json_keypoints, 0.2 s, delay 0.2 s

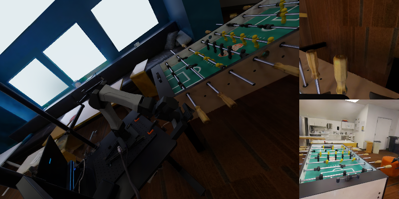R 320 -324 125, 50 -29 -81, -69 44 -58, 74. Camera 87 -716 613, 24 82 -51, 68 -52 -52
{"arm": {"points": [260.0, -289.0, 222.7, 352.5, -344.3, 152.1, 287.9, -303.5, 97.8]}}

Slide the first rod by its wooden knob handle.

{"arm": {"points": [264.8, -292.2, 234.7, 360.0, -350.6, 170.5, 297.8, -311.7, 111.7]}}
